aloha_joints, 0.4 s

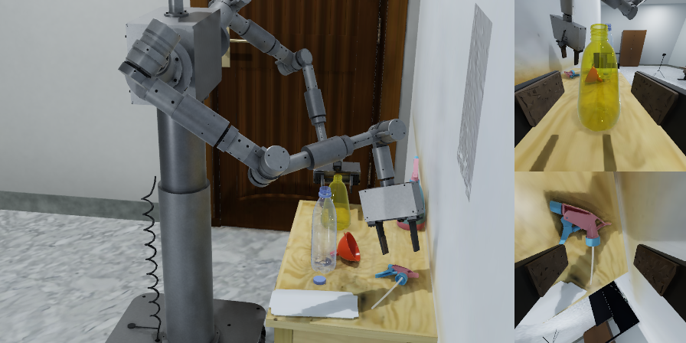R joints 151 -94 -112 -53 13 97 -30, 662 -225 96, 26 -33 -91, 87 -34 37, 78. L joints 50 70 3 -62 -36 -62 -16, 475 120 102, 9 -100 0, -100 -9 0, 77. Torso joints 255. Base. Camera 584 -1804 931, -17 91 -38, 98 18 0
[0.881, 1.230, 0.046, -1.081, -0.620, -1.088, -0.275, 0.99, 2.627, -1.647, -1.957, -0.931, 0.232, 1.687, -0.523, 1.00, 0.255, 0.000, 0.000, 0.000]

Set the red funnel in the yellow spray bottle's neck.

[0.881, 1.230, 0.046, -1.081, -0.620, -1.088, -0.275, 1.00, 2.628, -1.655, -1.989, -0.950, 0.243, 1.703, -0.395, 1.00, 0.255, 0.000, 0.000, 0.000]
